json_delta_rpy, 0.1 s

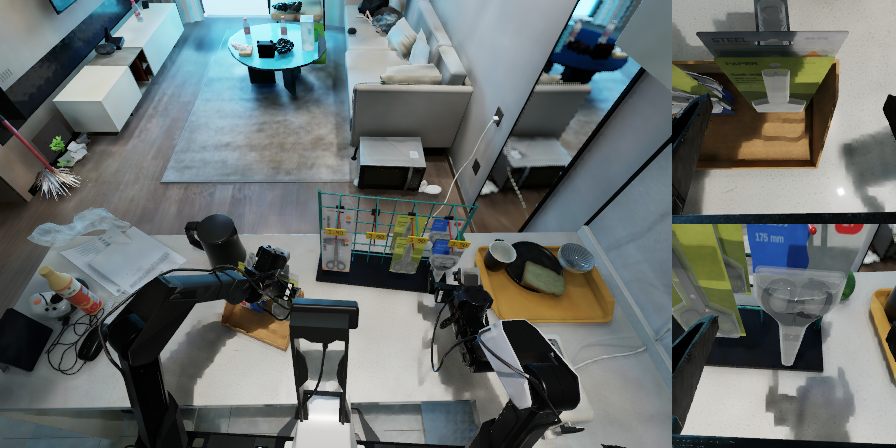R 408 -313 274, 94 -5 -34, -5 -100 0, 100. L 387 146 216, 53 -17 -83, -31 -95 -1, 100. Camera -43 -19 1051, 62 2 -79, 6 -100 1

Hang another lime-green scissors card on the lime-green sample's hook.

{"right": {"grip": 1.00}, "left": {"position": {"x": 2.2, "y": 1.3, "z": -1.3}, "grip": 1.00}}
